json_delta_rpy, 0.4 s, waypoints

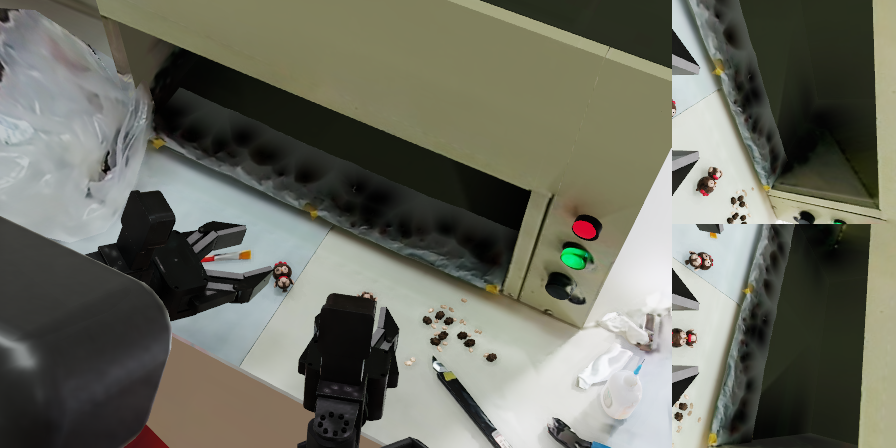R 408 -20 109, 85 30 -43, 33 -94 0, 42. L 431 131 88, 80 -48 -37, -51 -86 0, 57. Camera 6 -209 956, 49 26 -83, 47 -88 0

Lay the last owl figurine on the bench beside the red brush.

{"right": {"position": {"x": 0.2, "y": 0.0, "z": -0.1}, "rotation": {"roll": -0.4, "pitch": 0.2, "yaw": 0.6}}, "left": {"position": {"x": -19.1, "y": 11.0, "z": 20.3}, "rotation": {"roll": 0.0, "pitch": 0.0, "yaw": -0.1}, "grip": 0.54}}
